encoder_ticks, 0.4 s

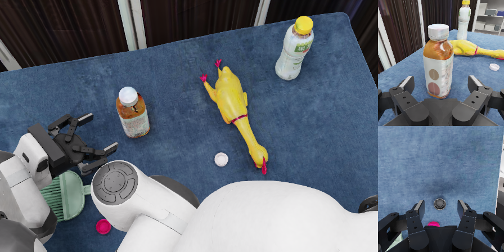R joints 16 12 27 -142 -11 153 96, 336 84 77, -1 0 -100, -100 -3 1, 53. L joints -12 22 19 -138 -109 112 111, 544 139 114, 50 -79 -35, -84 -53 1, 85. Camera 153 3 1038, 37 -6 -93, -15 -99 0
2235,2189,2353,429,1919,3785,3144,53,1914,2301,2262,479,808,3325,3311,85

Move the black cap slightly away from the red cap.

2257,2219,2340,450,1888,3792,3178,53,1924,2333,2245,488,753,3290,3347,85
